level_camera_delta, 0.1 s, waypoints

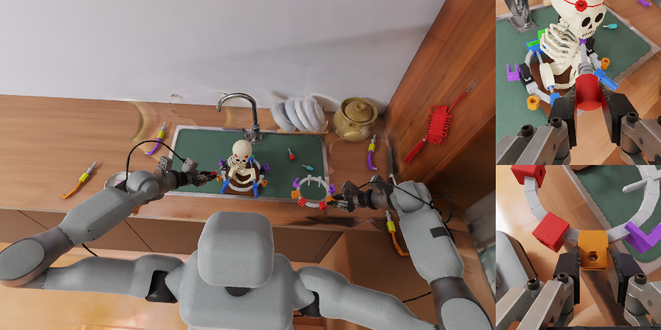R 312 982 484, -51 79 35, 56 0 83, 24. L -136 979 594, 65 60 46, 71 -26 -66, 20. Camera 1227, 0 84 55, 100 0 0

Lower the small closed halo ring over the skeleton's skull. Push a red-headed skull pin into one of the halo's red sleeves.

R440470550501506499489 L504498500500501500488
